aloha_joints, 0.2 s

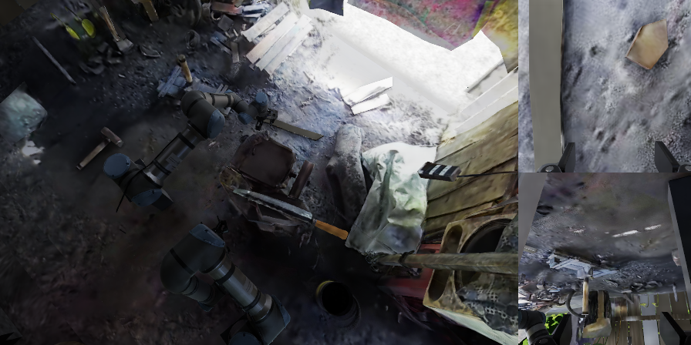R joints 6 -147 -142 77 70 -168, 172 63 424, 25 83 -50, -96 30 0, 79. L joints -82 -170 -61 -39 90 66, 781 426 126, 1 0 -100, -85 -53 -1, 72. Camera 207 -277 1946, 19 24 -95, 78 -62 0
[-1.429, -2.959, -1.060, -0.687, 1.572, 1.150, 0.82, 0.103, -2.571, -2.481, 1.348, 1.227, -2.933, 0.91]

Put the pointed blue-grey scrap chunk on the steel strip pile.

[-1.541, -3.017, -0.954, -0.737, 1.577, 1.542, 0.87, 0.103, -2.571, -2.481, 1.348, 1.227, -2.933, 0.90]
